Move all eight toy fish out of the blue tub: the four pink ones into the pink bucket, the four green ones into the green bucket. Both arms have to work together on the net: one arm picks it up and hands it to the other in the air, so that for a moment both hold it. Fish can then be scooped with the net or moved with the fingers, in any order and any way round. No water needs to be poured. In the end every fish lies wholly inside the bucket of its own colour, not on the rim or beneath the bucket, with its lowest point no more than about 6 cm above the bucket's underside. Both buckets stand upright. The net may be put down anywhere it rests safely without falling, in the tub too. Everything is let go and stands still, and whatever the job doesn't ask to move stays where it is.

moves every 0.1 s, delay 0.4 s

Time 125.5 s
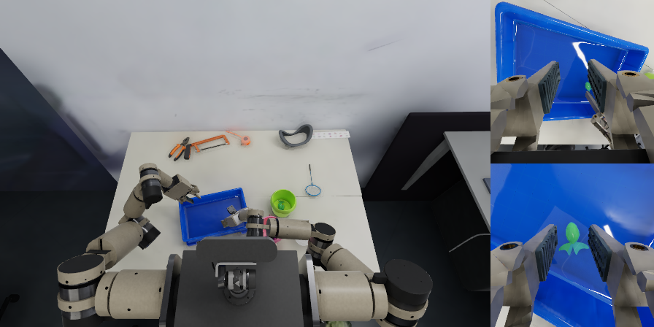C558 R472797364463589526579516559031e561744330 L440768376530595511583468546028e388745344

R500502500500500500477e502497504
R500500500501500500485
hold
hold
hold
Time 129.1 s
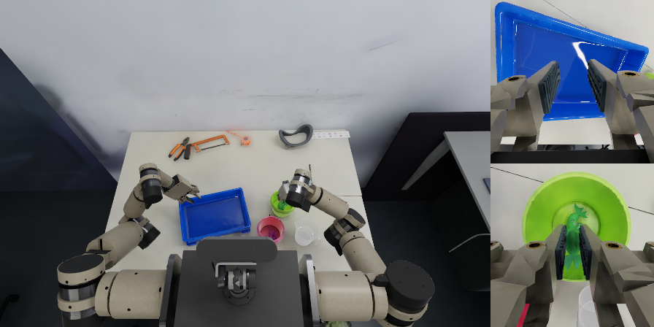C558 R534786382491598516596505526012e588740341 L440768376530595511583468546028e388745344

R500513502
R499513502500500500504
R499513502500500500490e495509493
R500513502e495509493
R499507500500499500514
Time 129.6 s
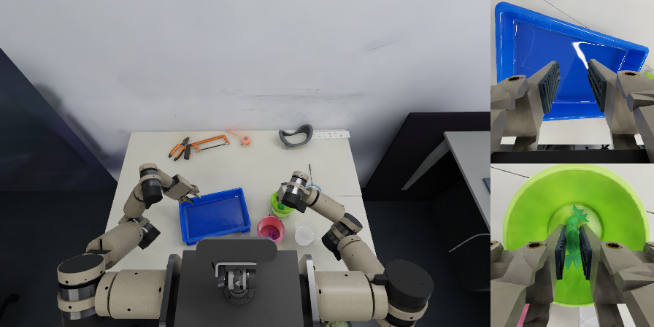C558 R534794384491598515597505526012e586745338 L440768376530595511583468546028e388745344

R500501500500500500509
R500500500500500500506
hold
hold
hold
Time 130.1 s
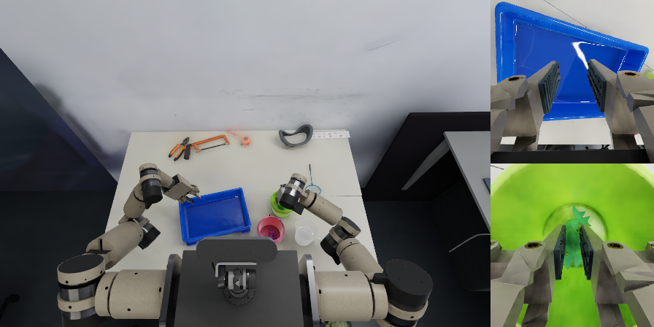C558 R534799385491598515596504526018e585748336 L440768376530595511583468546028e388745344

R501493499
R501486498
R503476495500500500510
R506467493500500500510
R507465493501500501540
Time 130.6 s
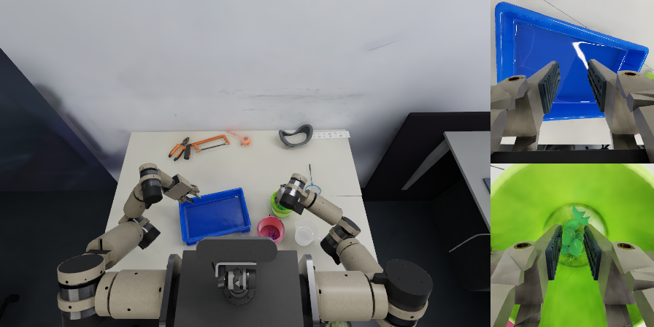C558 R534798385491598515596504526021e585747336 L440768376530595511583468546028e388745344

R509465492501500501540
R512467491500501500535
R514467489500501500517e498491506
R516470488500500501506e501493505
R518472488
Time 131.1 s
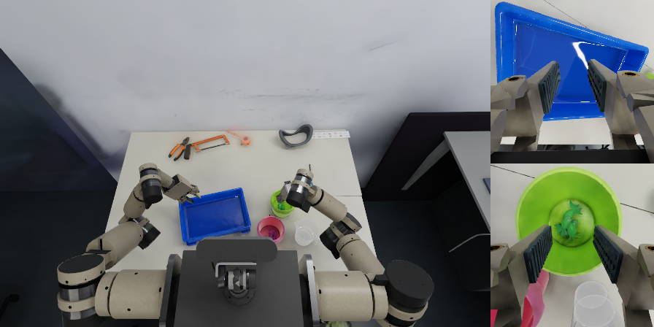C558 R537785382491598515596504527040e585744339 L440768376530595511583468546028e388745344

R510485494
R501497499
hold
hold
hold
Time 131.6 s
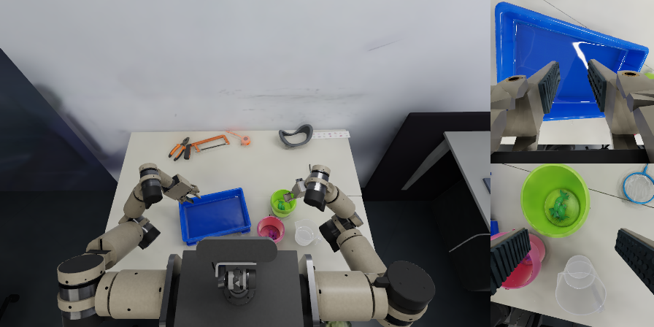C558 R546768375491598515596505526075e586739343 L440768376530595511583468546028e388745344

hold
hold
hold
hold
hold
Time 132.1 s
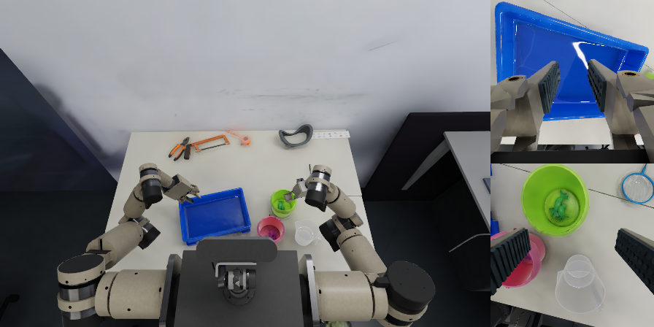C558 R546767375491598515596505526075e586739343 L440768376530595511583468546028e388745344

hold
hold
hold
hold
hold
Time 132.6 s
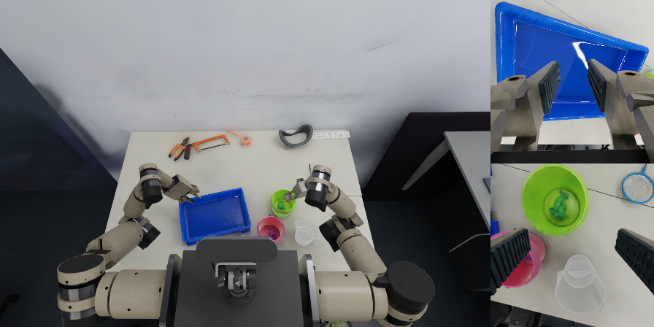C558 R546767375491598515596505526075e586739343 L440768376530595511583468546028e388745344

done
